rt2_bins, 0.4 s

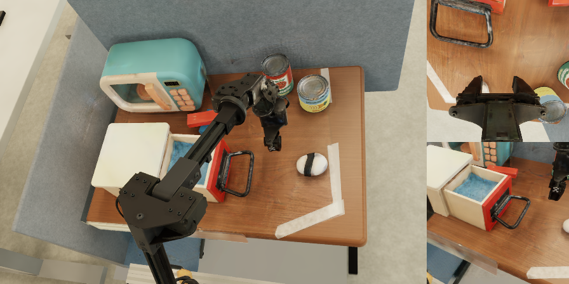R 353 -94 76, -2 -2 -100, 98 19 -2, 47. Camera 10 -250 744, 41 35 -85, 19 -94 -29

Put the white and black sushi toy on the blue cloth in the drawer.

0 115 98 117 130 128 128 2
